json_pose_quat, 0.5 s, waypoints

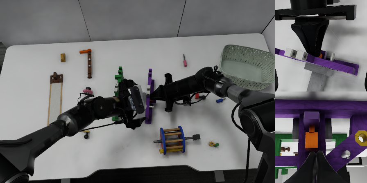R 361 -45 82, 6 74 -67, -100 9 1, 0. L 313 7 149, 37 -56 -74, -92 -14 -36, 99. Camera 14 11 861, 43 0 -90, -4 -100 -2
{"right": {"position": [0.361, -0.045, 0.082], "rotation": [0.297, -0.613, 0.677, 0.279], "gripper": 0.000}, "left": {"position": [0.313, 0.007, 0.149], "rotation": [0.078, 0.667, -0.651, 0.353], "gripper": 0.099}}

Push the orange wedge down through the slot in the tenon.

{"right": {"position": [0.366, -0.047, 0.088], "rotation": [0.309, -0.611, 0.678, 0.269]}, "left": {"rotation": [0.078, 0.667, -0.651, 0.352], "gripper": 0.100}}
